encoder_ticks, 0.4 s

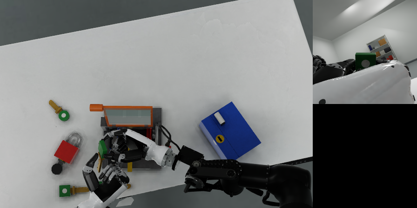R joints 34 -10 14 85 -26 -15 13, 347 119 231, 2 92 40, 89 16 -42, 35, tips -18 113 202, -19 173 220, -32 110 174, -53 115 167, -72 125 156. L joints -3 38 -35 -101 -86 -10 27, 333 121 227, 99 -8 13, -2 -93 -36, 33, tips 30 111 190, 33 180 200, 39 126 148, 60 131 142, 81 134 135. Camera 170 16 1276, 25 -6 -97, -24 -97 0
2439,1939,2211,3010,1749,1878,2197,35,-18,113,202,-19,173,220,-32,110,174,-53,115,167,-72,125,156,2018,2479,1651,901,1065,1936,2355,33,30,111,190,33,180,200,39,126,148,60,131,142,81,134,135

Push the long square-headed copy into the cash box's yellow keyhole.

2439,1939,2211,3010,1749,1879,2197,0,-18,113,202,-19,173,220,-32,110,174,-53,115,167,-72,125,156,2017,2478,1650,904,1064,1937,2355,0,30,118,189,33,166,199,39,126,148,60,131,142,81,134,135
